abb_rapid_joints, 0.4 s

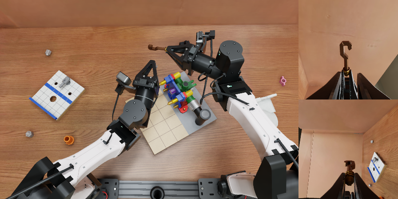R joints 12 87 60 18 -47 75, 409 -35 314, 51 85 -12, 6 -17 -98, 14. L joints -42 80 39 48 -30 -93, 360 23 307, 97 -23 11, -7 14 99, 22. Camera 25 33 888, 36 0 -93, 0 -100 0
T_ROB_R: MoveAbsJ [11.5,87.1,60.5,17.5,-46.5,75.4], vmax, fine, tool0;
T_ROB_R: g_MoveTo 13.7;
T_ROB_L: MoveAbsJ [-42.2,80.4,39.1,48.3,-30.0,-93.4], vmax, fine, tool0;
T_ROB_L: g_MoveTo 22.0;

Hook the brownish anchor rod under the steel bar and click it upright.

T_ROB_R: MoveAbsJ [3.3,88.8,59.2,13.3,-53.5,65.9], vmax, fine, tool0;
T_ROB_R: g_MoveTo 0.0;
T_ROB_L: MoveAbsJ [-41.0,75.3,31.0,52.4,-21.7,-81.3], vmax, fine, tool0;
T_ROB_L: g_MoveTo 22.4;
